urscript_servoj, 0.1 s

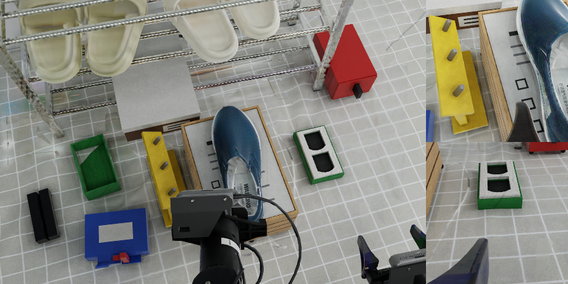R joints 0 2 1 -2 24 4, 170 -297 117, 93 -2 -38, -2 -100 0, 100. L joints -71 83 -71 50 60 -78, 262 17 250, 76 -15 -64, -18 -98 2, 39. Camera 19 79 997, 43 -10 -90, -22 -98 0
servoj([0.0023, 0.0397, 0.0218, -0.0422, 0.4247, 0.0653]) # right
rq_move(0) # right
servoj([-1.2457, 1.4554, -1.2340, 0.8791, 1.0425, -1.3590]) # left
rq_move(154) # left

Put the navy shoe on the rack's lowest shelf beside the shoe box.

servoj([-1.2826, 1.5184, -1.2968, 0.9032, 1.0788, -1.3887]) # left
rq_move(157) # left
